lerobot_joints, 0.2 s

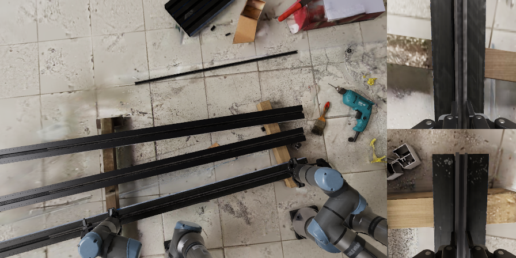R joints -53 -63 -143 -62 91 125, 288 -271 119, 0 3 -100, -100 -4 0, 14. L joints -28 -70 -136 -63 90 -30, 260 544 138, 0 1 -100, 100 3 0, 14. Camera 487 147 1198, 9 -2 -100, -23 -97 0
{"right_j1.pos": -52.6, "right_j2.pos": -63.5, "right_j3.pos": -143.4, "right_j4.pos": -62.2, "right_j5.pos": 91.0, "right_j6.pos": 125.1, "right_grip.pos": 16, "left_j1.pos": -28.0, "left_j2.pos": -70.2, "left_j3.pos": -136.4, "left_j4.pos": -62.7, "left_j5.pos": 90.4, "left_j6.pos": -29.9, "left_grip.pos": 16}

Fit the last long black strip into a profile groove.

{"right_j1.pos": -52.5, "right_j2.pos": -63.8, "right_j3.pos": -143.6, "right_j4.pos": -61.7, "right_j5.pos": 91.0, "right_j6.pos": 125.2, "right_grip.pos": 0, "left_j1.pos": -28.0, "left_j2.pos": -70.3, "left_j3.pos": -136.7, "left_j4.pos": -62.4, "left_j5.pos": 90.4, "left_j6.pos": -29.9, "left_grip.pos": 0}
